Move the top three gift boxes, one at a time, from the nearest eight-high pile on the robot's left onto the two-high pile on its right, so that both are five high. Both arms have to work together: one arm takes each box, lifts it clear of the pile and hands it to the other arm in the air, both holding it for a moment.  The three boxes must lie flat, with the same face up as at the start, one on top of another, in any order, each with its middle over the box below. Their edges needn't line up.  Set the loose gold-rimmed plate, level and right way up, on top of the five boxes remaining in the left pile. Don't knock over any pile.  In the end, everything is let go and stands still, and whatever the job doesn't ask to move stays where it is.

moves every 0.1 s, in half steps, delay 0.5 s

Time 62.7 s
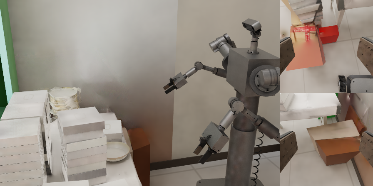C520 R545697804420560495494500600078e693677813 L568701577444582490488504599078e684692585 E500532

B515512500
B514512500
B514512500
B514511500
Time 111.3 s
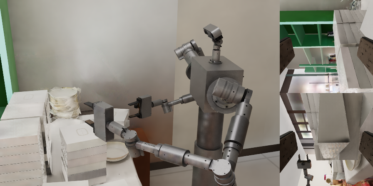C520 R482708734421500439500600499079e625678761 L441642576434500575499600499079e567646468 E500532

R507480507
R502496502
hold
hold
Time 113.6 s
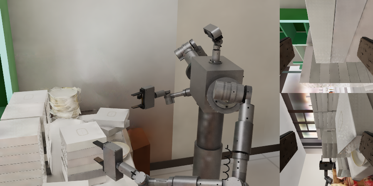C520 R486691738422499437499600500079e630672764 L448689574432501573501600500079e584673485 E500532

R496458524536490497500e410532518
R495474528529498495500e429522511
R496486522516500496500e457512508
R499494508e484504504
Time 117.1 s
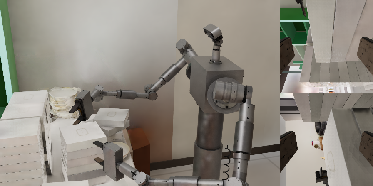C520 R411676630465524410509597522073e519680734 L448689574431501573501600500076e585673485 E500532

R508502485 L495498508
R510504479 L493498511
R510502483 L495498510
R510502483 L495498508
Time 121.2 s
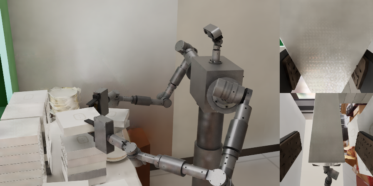C520 R434662625462500407500600499067e542691730 L438661583431501573501600499042e567662478 E500532

R500500500500500500461 L500498500500500500461
R500500500500500500461 L500498500500500500461
R500500500500500500461 L500498500500500500461
hold
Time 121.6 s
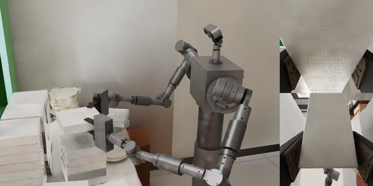C520 R435662622464500407500600500044e541690729 L437661587431501573501600499041e566663480 E500532

hold
hold
hold
hold
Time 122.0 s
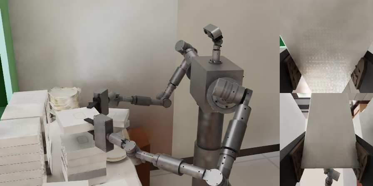C520 R435662621463499407500600499041e541690729 L437661587431501573501600499040e565663480 E500532

hold
L500500500500500500539
L500500500500500500539
L500500500500500500530
L500502500500500500506
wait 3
R503486510500504500490 L520488496
R508472521500510500490 L541474492
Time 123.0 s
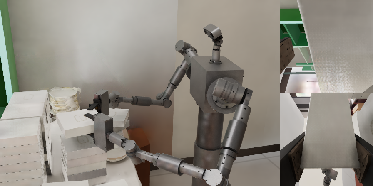C520 R436664620464501407501600501041e542691729 L438660587432501573500600499079e566662480 E500532

R515462532500514500490 L561462488
R518454540500516500490 L576456483
R516454542500518500490 L578454483
R516454542502518500490 L580452485
R518454540502518500490 L580454483
R518452540500518500490 L578456483
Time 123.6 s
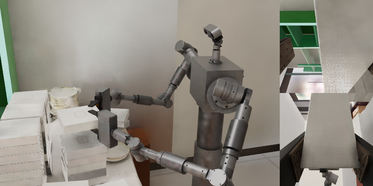C520 R437658625458501409501600501041e545692730 L445654586432500573500600500079e571660476 E500532

R515460536500514500490 L566464484
R511470527500512500490 L551474487
R507484513500506500490 L527486494
R502496504 L506498497
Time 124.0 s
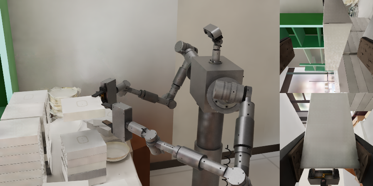C520 R441647633446501416501600501041e551694731 L463643583432499573500600501079e583653469 E500532

hold
hold
hold
Re502500502
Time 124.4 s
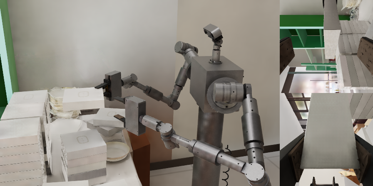C520 R444640639440501420501600501042e556694730 L474636581432500573500600501079e593647465 E500532

R500504504500504502490e510502505
R499510508498506504490e521506512
R501516514495508506490e530508519
R502522520493512505490e540510524
R504528526493514505490e548510529
R505534533493516505490e553508531
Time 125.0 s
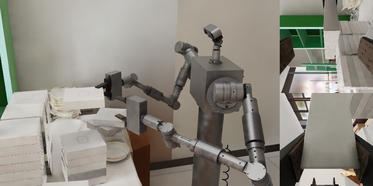C520 R444640639439501421501600500042e557695730 L474636581432500573500600500079e594647465 E500532

R506540541491520505490e563506534
R512546547491522505490e571504537
R515550556494524503490e573500537
R520556566494528501490e579496538
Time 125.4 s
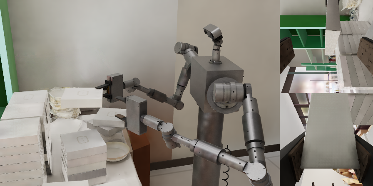C520 R443643643433495426497600496042e564696734 L474637581432500573500600500079e594647465 E500532

R525560571494530501490e583490538
R533564575496532500490e583486536
R536568584496534496490e583480532
R544570591497534494490e586476530
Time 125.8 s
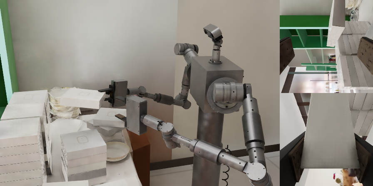C520 R445651652423487437491599491042e577697741 L474637581432500573500600500079e594647465 E500532

R552568591499534494490e582472530
R556570590501534490490e578468525
R560566588503534488490e572466523
R562564586503532488490e566464520
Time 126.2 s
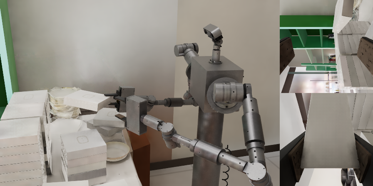C520 R451663668411484458487599490042e594695748 L474637581432500573500600500079e594647465 E500532

R563558580505528488490e561466518
R560550570505526490490e553468513
R556542562505524490490e543470510
R546532549505518490490e533476509
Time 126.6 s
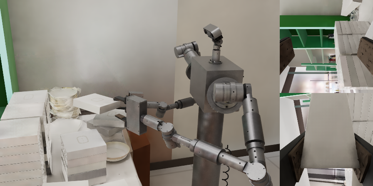C520 R463679690401490486491599493042e612688754 L474637581432500573500600500079e594647465 E500532

R535524535503512492490e526480506
R522514520502506496490e516488504
R507502507e506496501
R502500500
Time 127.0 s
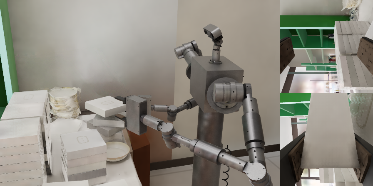C520 R476689706400498506498600497042e623682757 L474637581432500573500600500079e594647465 E500532

hold
hold
hold
hold
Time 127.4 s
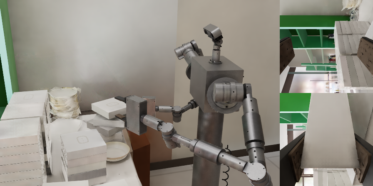C520 R481692711401501512501600500042e627679758 L474637581432500573500600500079e594647465 E500532

R500504498
R500510500
R500516500
R500518500
R500520500
R500520500
R500516500
R500512498
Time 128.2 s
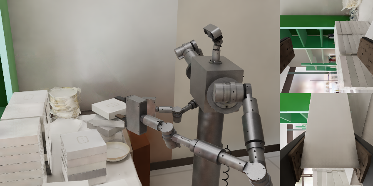C520 R481694711401501512501600500042e626679759 L474637581432500573500600500079e594647465 E500532

R500506498500500500538
R500502500500500500538
R500502500500500500527
hold
